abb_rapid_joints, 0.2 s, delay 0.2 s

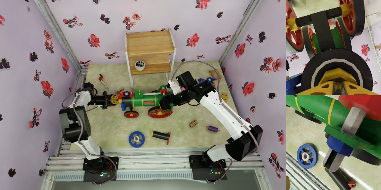R joints 30 85 85 -65 -22 9, 264 -83 231, 16 52 -84, 47 -79 -40, 93. L joints 9 101 67 -53 66 -73, 338 210 146, 18 -89 -41, 95 6 30, 9. Camera -129 44 961, 53 1 -85, -1 -100 -2
T_ROB_R: MoveAbsJ [30.1,84.6,84.9,-64.6,-21.5,9.1], vmax, fine, tool0;
T_ROB_R: g_MoveTo 93.0;
T_ROB_L: MoveAbsJ [8.8,101.2,67.3,-53.4,66.4,-73.2], vmax, fine, tool0;
T_ROB_L: g_MoveTo 9.2;

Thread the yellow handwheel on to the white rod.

T_ROB_L: MoveAbsJ [8.1,94.5,56.6,-33.7,69.7,-71.6], vmax, fine, tool0;
T_ROB_L: g_MoveTo 2.9;
